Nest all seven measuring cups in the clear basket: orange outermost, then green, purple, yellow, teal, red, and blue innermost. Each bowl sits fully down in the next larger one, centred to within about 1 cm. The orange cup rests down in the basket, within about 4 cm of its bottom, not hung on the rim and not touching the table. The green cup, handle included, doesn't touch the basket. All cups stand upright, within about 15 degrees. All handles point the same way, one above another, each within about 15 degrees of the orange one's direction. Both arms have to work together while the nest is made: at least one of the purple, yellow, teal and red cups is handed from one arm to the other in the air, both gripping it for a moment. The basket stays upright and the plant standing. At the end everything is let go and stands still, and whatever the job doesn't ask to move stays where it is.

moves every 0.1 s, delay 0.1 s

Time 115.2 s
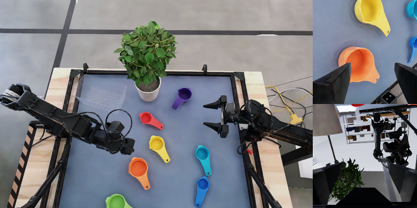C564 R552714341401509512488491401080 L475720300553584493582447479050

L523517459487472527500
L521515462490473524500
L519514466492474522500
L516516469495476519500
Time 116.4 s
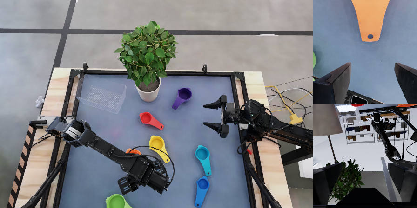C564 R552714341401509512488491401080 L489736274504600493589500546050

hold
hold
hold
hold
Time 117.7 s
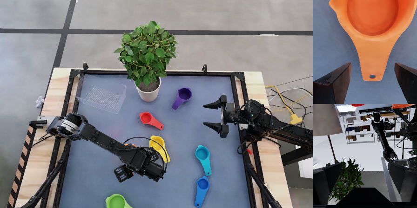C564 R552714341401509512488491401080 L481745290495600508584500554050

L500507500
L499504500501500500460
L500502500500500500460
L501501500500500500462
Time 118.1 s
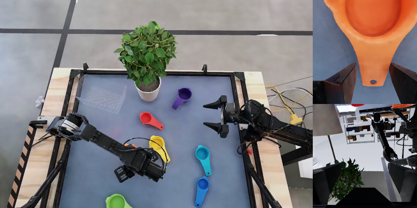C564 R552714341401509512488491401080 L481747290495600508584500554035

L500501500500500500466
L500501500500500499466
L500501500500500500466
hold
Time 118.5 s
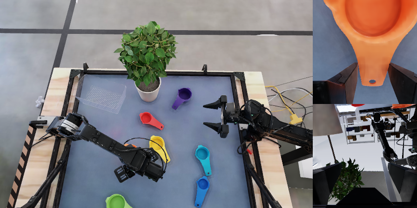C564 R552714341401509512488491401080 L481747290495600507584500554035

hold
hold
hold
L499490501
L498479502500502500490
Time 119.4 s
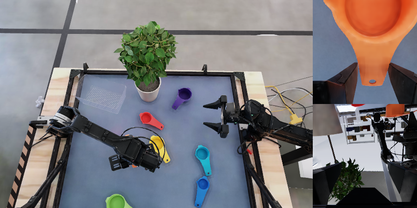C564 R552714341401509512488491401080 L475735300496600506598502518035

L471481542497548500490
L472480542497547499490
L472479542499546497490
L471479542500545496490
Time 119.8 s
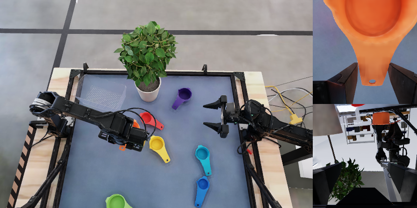C564 R552714341401509512488491401080 L465728314500600502592501462035

L469481543500543496490
L469482544501541496490
L469485542502539496490
L468487541503538496490
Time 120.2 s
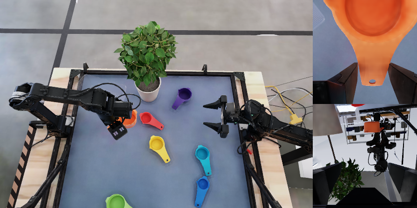C564 R552714341401509512488491401080 L453720332506600500555497417035

L466490542503535496490
L465492544503532497490
L464496544502529499490
L463499544502527500490
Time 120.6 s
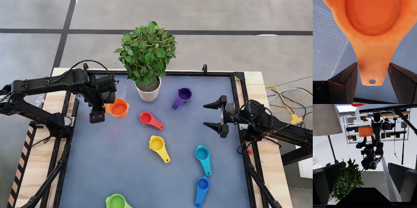C564 R552714341401509512488491401080 L440717349510599499511498401035

L463503543502524502490
L463505542502523502490
L473505530501517502490
L482504520500511502490
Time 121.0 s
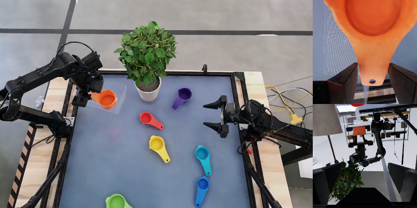C564 R552714341401509512488491401080 L425718366508600498479500402035

L493502508500505501490
L498500503
hold
hold
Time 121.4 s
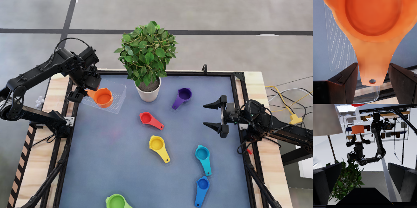C564 R552714341401509512488491401080 L422719370506600497472499404035

hold
L502501510
L504504519
L506510528
L507515532501501501490
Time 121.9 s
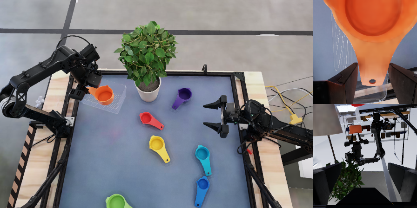C564 R552714341401509512488491401080 L423720375506600497473499404035

L505524522
L503530511
L501535503
L501536502
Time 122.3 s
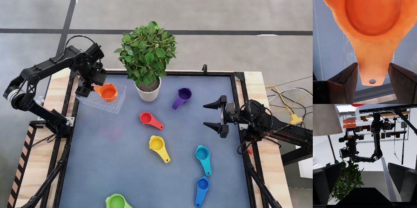C564 R552714341401509512488491401080 L425731382506600498472499404035

L500530500
L500523500
L500516500
L499512500
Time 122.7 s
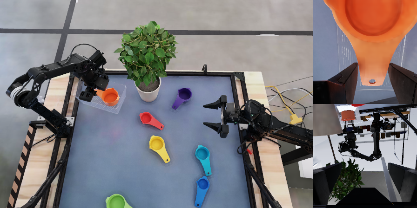C564 R552714341401509512488491401080 L425742382505600498472499404035

L500507500
L500504500
L500502500500500500514
L500501500500500500509
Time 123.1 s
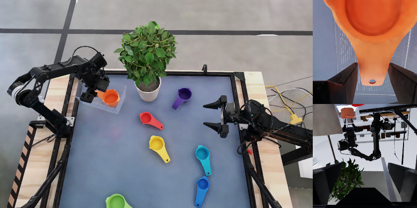C564 R552714341401509512488491401080 L425744382506600498472499404035

L500501500500500500507
hold
hold
hold
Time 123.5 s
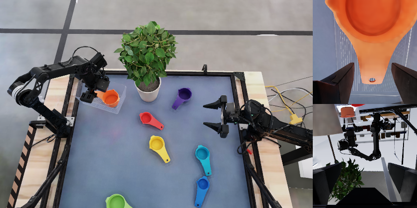C564 R552714341401509512488491401080 L425745382506600498472499404043

hold
L500489500500500500507
L500478500500500500507
L501468498500502500505
L501464496500503500500
L507466478502517498500
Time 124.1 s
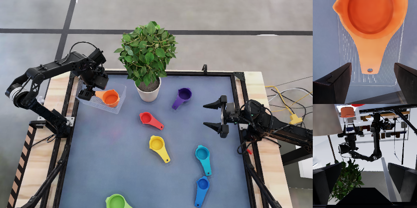C564 R552714341401509512488491401080 L425736382505600497471499404049

L513471460503531497500
L518479446503542497500
L520486440504546498500
L521492438504548499500
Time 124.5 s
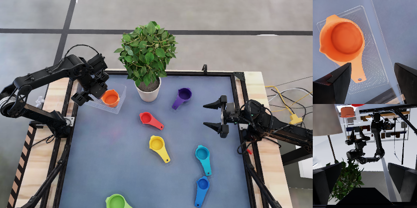C564 R552714341401509512488491401080 L431725365508600498433504426049

L521494439504548500500
L522497440503547501500
L523499440502547501500
L525501438501547501500
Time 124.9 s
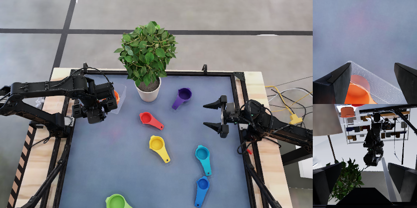C564 R552714341401509512488491401080 L440723338506600497400506492049

L526503437501547501500
L526504436501546500500
L525504436501545500500
L525504435501544498500
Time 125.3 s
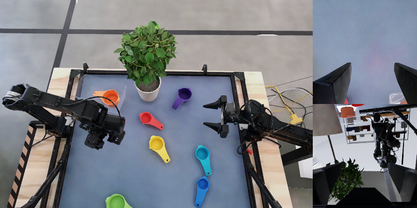C564 R552714341401509512488491401080 L449724316503600496412504547049

L524504435501542497500
L524504435501540495500
L523504435501539495500
L523504435502539493500
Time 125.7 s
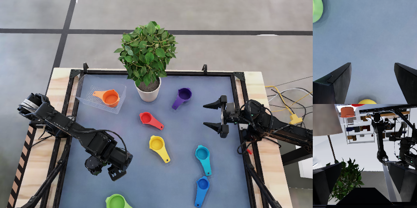C564 R552714341401509512488491401080 L459727289504600495452507588049

L523503434503539492500
L523504434503539492500
L523505435504538492500
L520508442504533492500
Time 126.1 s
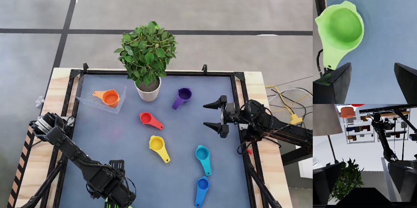C564 R552714341401509512488491401080 L468729263511599494505506600049

L518511450504529493500
L513514468502518496500
L508514483501509498500
L504508494500503499500
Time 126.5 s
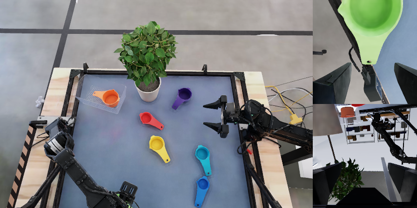C564 R552714341401509512488491401080 L473734246515599493539500592049

L502502498
hold
hold
hold
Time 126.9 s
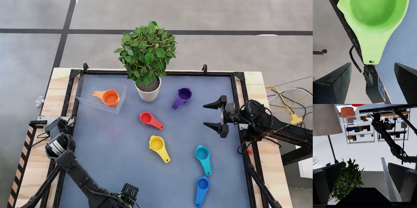C564 R552714341401509512488491401080 L474736245516598493540500592049

hold
L502511499
L504522499501500500500
L505526499
L505526498
L504518499
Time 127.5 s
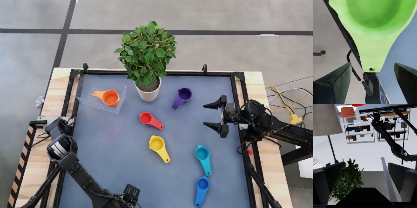C564 R552714341401509512488491401080 L476744244516599494540499592049

L503512499
L501506500500500500460
L501503500500500500460
L501501500500500500462
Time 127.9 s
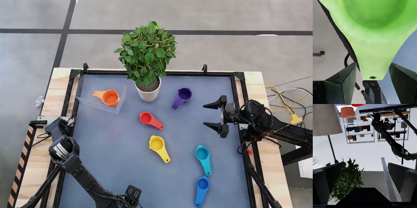C564 R552714341401509512488491401080 L476748244516598494540499592036

L500500500500500500466
L500501500500500500466
L500501500500500500466
R498503508502501493460 L499491501
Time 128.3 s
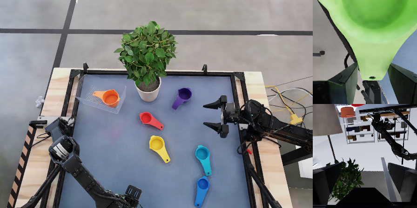C564 R552714341401509512488491401080 L476748244516598494540499592034

R496507515504502487460 L498482502
R494509526506501480463 L492475519500492503490
R491513533506500474482 L486472536500484506490
R490514541505498473493 L480477552500476508490
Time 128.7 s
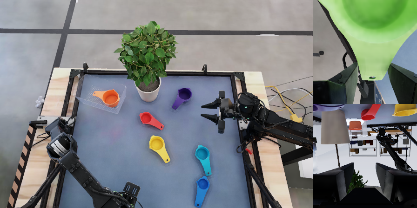C564 R551718348405529514485499401035 L475741249514599495534500594034

R490517543503496472500 L476482559500472508490
R491520549501495473500 L474486562500467508490
R491522551501492473500 L473487563500464508490
R491522555500489475500 L473488562500460507490
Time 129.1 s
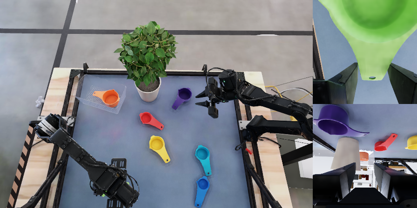C564 R548726366423563510492506401031 L466733273505600500494501600034

R491523555499486477500 L473488562501457506490
R491524550498485480500 L473487561501454505490
R490524545497484483500 L473488561501453504490
R490521527498490490500 L473489560501452503490
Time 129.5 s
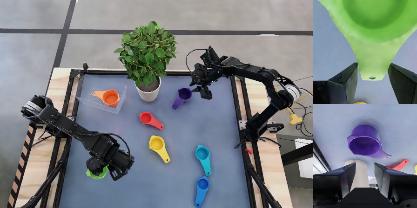C564 R544737389448585493516501401031 L454727301496600501432497573034

R490518512499495496500 L472490559502452502490
R493509503 L472490559503452501490
R497502502 L472490559503453500490
L472491558504453499490
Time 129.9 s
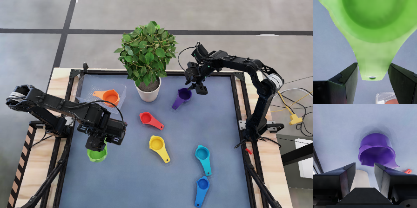C564 R542742391451587489520499402031 L443722324494600501401494515034

L472492557504453499490
L473493555505453498490
L474494554505452498490
L475495552505452499490
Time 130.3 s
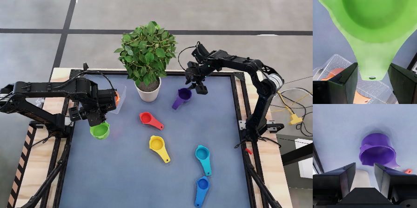C564 R542742392451587489520499402031 L432719347494600504413497451034

L475496552505452500490
L479499549505457504490
L481501546504461507490
L487502533503473507490
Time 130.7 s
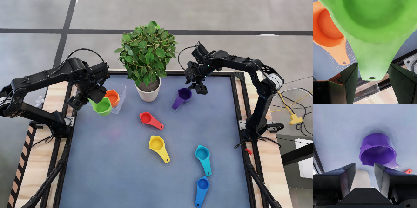C564 R542742392451587489520499402031 L424719364488599505451499413034

L492501521502482505490
L497500509501492503490
L499500503
hold
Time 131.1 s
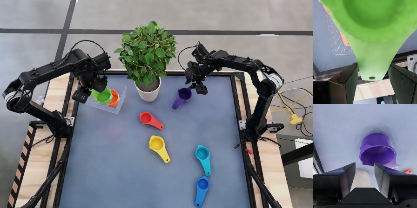C564 R542742392451587489520499402031 L422719372481598505472499404034

hold
hold
R494509500 L503503510
R487517500501500500500 L506507521
R485522499 L507515527
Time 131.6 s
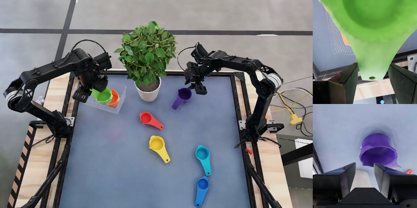C564 R539745392451587490521500402031 L423721375480598504472498404034

R487521498 L509522528
R492516499 L505532516
R495510499 L502539505
R497505499500500500469 L500537500
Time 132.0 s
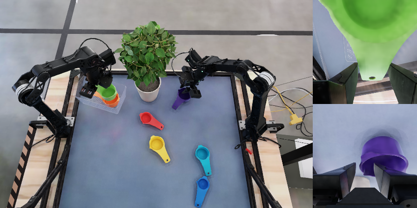C564 R536751391451587490521500402031 L425730382480598504472498404034

R499503500500500500469 L500531501
R500501500500500500482 L500521501
L501515500
L501509500
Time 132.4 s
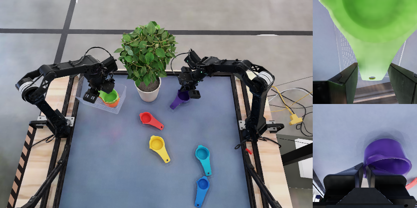C564 R535752391451587490521500402004 L425742382481598504472498404034

L500505500
L500502501500500499514
L500502500500500499509
L500501500500500500508
